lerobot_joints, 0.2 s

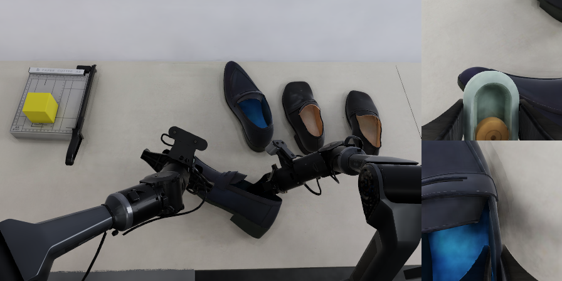R joints -1 115 -49 63 63 -79, 273 -146 48, -11 79 -60, 41 -51 -75, 6. L joints -53 97 -60 46 36 -56, 309 29 145, 60 -12 -79, -44 -88 -20, 42. Camera -11 3 859, 47 -5 -88, -4 -100 4
{"right_j1.pos": -1.1, "right_j2.pos": 115.4, "right_j3.pos": -49.1, "right_j4.pos": 62.7, "right_j5.pos": 63.3, "right_j6.pos": -78.6, "right_grip.pos": 6, "left_j1.pos": -52.8, "left_j2.pos": 96.8, "left_j3.pos": -60.0, "left_j4.pos": 45.6, "left_j5.pos": 36.4, "left_j6.pos": -56.3, "left_grip.pos": 42}

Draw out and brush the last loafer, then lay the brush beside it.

{"right_j1.pos": -1.1, "right_j2.pos": 115.4, "right_j3.pos": -49.1, "right_j4.pos": 62.7, "right_j5.pos": 63.3, "right_j6.pos": -78.6, "right_grip.pos": 0, "left_j1.pos": -58.5, "left_j2.pos": 96.4, "left_j3.pos": -58.9, "left_j4.pos": 50.1, "left_j5.pos": 38.4, "left_j6.pos": -62.1, "left_grip.pos": 0}
